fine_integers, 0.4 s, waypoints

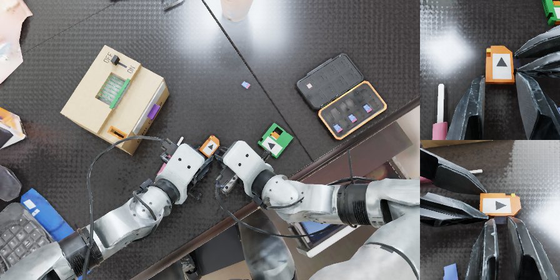R 247 -100 18, 74 42 -52, 50 -87 0, 9. L 258 -67 17, 42 -73 -54, -86 -50 1, 25. Camera 142 -47 720, 19 -6 -98, -35 -94 -1
24725,-9997,1773,-24559,-6502,-13765,919,25754,-6688,1722,20863,-11934,11317,2478

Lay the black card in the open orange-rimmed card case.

24145,-10358,1792,-24526,-6462,-13770,0,25743,-6728,1769,20842,-11945,11315,0
